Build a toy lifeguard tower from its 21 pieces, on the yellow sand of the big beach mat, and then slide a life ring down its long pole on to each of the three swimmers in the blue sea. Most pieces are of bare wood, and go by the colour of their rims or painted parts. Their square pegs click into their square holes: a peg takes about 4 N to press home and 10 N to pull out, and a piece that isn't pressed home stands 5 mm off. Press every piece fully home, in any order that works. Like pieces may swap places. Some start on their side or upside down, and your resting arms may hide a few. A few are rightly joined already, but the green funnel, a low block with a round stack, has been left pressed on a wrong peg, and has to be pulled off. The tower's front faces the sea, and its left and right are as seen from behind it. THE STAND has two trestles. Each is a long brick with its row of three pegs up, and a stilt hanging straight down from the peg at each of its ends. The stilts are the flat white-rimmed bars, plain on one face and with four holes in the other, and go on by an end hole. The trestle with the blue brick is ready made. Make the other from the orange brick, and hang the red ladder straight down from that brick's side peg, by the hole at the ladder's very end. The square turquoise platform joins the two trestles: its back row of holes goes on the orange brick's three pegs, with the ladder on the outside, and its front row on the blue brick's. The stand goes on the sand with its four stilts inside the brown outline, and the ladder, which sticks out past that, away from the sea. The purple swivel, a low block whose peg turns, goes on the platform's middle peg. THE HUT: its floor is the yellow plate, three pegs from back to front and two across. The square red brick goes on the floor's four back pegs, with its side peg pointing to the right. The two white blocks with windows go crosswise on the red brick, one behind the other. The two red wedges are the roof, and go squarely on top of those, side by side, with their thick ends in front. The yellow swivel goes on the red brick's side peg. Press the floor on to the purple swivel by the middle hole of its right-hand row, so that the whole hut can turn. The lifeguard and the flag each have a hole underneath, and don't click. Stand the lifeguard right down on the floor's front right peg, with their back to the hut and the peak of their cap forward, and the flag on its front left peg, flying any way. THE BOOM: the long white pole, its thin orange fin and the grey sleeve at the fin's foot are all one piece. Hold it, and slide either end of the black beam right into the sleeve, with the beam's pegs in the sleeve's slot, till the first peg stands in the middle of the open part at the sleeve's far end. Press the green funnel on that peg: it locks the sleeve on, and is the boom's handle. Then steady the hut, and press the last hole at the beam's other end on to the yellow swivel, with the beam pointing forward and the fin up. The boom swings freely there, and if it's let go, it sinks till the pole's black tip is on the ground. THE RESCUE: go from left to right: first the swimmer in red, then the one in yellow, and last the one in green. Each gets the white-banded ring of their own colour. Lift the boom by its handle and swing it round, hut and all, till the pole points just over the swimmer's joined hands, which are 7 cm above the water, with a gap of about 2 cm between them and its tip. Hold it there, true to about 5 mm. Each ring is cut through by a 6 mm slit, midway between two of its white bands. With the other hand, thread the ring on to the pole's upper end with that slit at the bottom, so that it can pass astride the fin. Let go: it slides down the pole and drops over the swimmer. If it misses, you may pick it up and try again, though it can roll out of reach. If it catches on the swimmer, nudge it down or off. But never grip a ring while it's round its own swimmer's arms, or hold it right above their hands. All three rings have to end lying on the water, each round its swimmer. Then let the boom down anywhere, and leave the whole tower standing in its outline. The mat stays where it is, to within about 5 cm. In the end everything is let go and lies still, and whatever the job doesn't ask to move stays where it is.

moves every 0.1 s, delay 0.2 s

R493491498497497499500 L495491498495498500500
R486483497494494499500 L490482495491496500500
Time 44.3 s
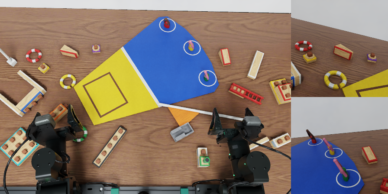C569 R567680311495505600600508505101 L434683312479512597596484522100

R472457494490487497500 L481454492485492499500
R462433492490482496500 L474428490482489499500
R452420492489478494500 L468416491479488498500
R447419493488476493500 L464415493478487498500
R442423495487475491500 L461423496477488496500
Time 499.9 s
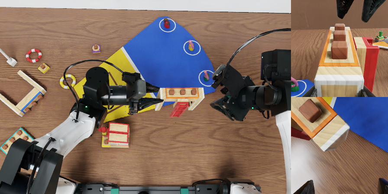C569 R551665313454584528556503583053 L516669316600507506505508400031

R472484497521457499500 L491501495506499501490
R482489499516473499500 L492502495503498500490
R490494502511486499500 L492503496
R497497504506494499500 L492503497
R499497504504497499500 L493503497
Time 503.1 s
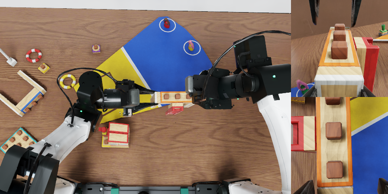C569 R536664317443580518496476597053 L513669314600505506505521402031

R493524496494502499500
R497518496494503499500
R499514495495503499500
R501511496495502499500
R501510495496502499500
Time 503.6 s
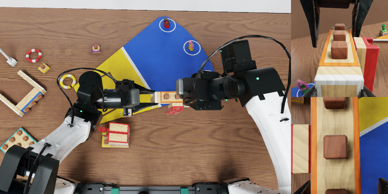C569 R532670318443581517495476597053 L513669314600505506505521402031

R502509496496502499500
R502509495496502499500
R502509495496501499500
R502509495496501499500
R501509495496501499500
R501509495496501499500
R501509495496501499500
R502509495496501500500
R502509495496502500500
R501507496497501500500
R501505497497501500500
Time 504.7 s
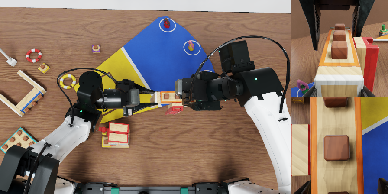C569 R532671318444581516495478597053 L513669314600505506505521402031

R501505497
R501505497
R501504497
R501505497
R501504498
R501505497
R501504497
R501504497
R501504497
R501504497
R501504497
R501504498
R501504498
R501503498
R501502498
R501502499
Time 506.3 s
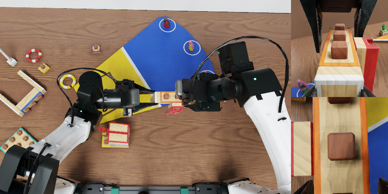C569 R532672317444582515496479598053 L513669314600505506505521402031

hold
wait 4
R500501499499501500460
R500500499500500500460
R500500499500500500467
R500499500501500500470
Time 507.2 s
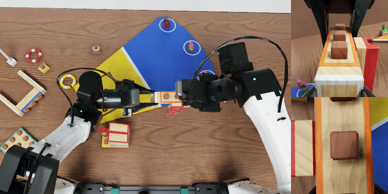C569 R532673317444582514496480598032 L513669314600505507505521402031

R500499500501500500470
R500500500501500500470
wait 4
R501499501 L500499499500501500517
L501499499500501500517
R501497501 L501499499500501500511
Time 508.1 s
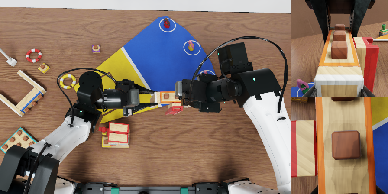C569 R532673317444582514497481598031 L512669314600506507505521402033

R500495502
R499495502 L497504498499501501500
R499495501 L494508496497501501500
R497492505502501501490 L484507496
R494489508502502501490 L477506495
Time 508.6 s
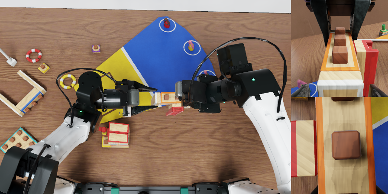C569 R533674316445583514497482598031 L512669314600506507505522403046

R480492518499510499490 L466499501499498501500
R466496528496516497490 L460493507502496500500
R446500536493528496490 L448487519504489500500
R436503539491538495490 L440485527504483500500
R427504535493545498490 L432481531505478500500
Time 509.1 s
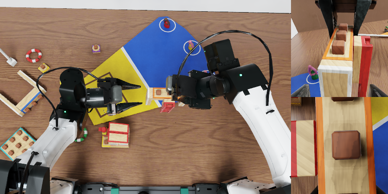C569 R525676321449585514503485599031 L498668317599507515513518403046

R424504532495549501490 L428480530504476500500
R423502523497549506490 L424481524501475500500
R421501517499549509490 L422481519500475500500
R421500508501548513490 L420480510501475500500
R421499502502546516490 L419479505502475501500
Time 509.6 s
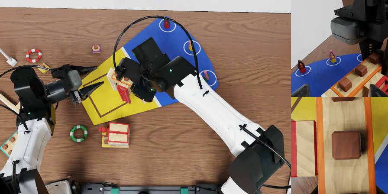C569 R493684330461589525546495589031 L468663331587506549547520414046

R438504498502540514490 L430482498502478501500
R453509499502534511490 L441483495502481501500
R474511506502525506490 L464488496501489500500
R486510511503517503490 L479491498500494500500
R492502514504511502490 L492494500
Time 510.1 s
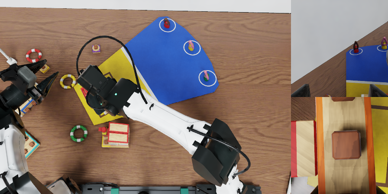C569 R465694325467586538579503562031 L437657334564506577574522437046

R492495513505507502490 L496494501
R492490511505504502490 L498494502
R492489510505502502490 L498494502
R492488510505502502490 L498495502
R492488510505501502490 L498495502
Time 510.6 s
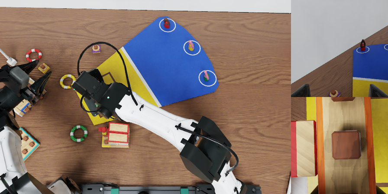C569 R464700325472587540585504552031 L433657333561506579577521439046

R492488510505501502490 L498495502
R493488509505501502490 L498495502
R493488509505501502490 L498495502
R493488509505501502490 L498496501
R493489509505501502490
R493489509505501502490
R493489508505501502490
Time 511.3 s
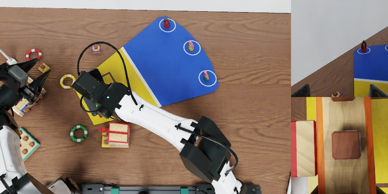C569 R464700326472587540585504552031 L433655334561506579577522440046

R493489508505501502490
R493489508504501502490
R493489507504501502490
R494489507504501502490
R494489506504501502490
